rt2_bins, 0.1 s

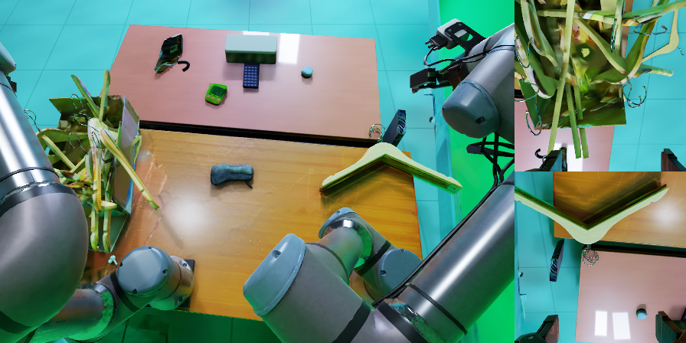R 375 -360 443, 49 1 -87, -1 100 1, 87. L 381 670 431, 49 0 -87, 1 100 0, 88. Camera -133 18 987, 47 3 -88, 2 -100 -2

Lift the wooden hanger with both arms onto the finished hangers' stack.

0 128 128 128 128 128 128 1 128 128 128 128 128 128 0
